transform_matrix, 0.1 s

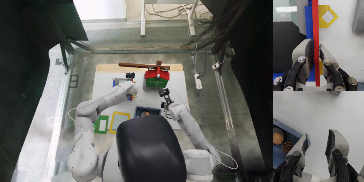R 404 -178 143, 54 20 -81, 35 -94 0, 33. L 542 62 71, 40 -2 -92, -4 -100 0, 9. Camera 29 17 1239, 39 1 -92, 0 -100 -1
right matrix: 0.763 0.348 0.544 0.404 0.285 -0.938 0.199 -0.178 0.580 0.003 -0.815 0.143; gripper: 0.033
left matrix: 0.915 -0.041 0.402 0.542 -0.037 -0.999 -0.017 0.062 0.402 0.001 -0.916 0.071; gripper: 0.009

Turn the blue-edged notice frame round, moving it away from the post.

right matrix: 0.765 0.347 0.543 0.404 0.284 -0.938 0.199 -0.179 0.578 0.002 -0.816 0.143; gripper: 0.032
left matrix: 0.906 0.107 0.409 0.548 0.102 -0.994 0.035 0.049 0.411 0.010 -0.912 0.066; gripper: 0.000
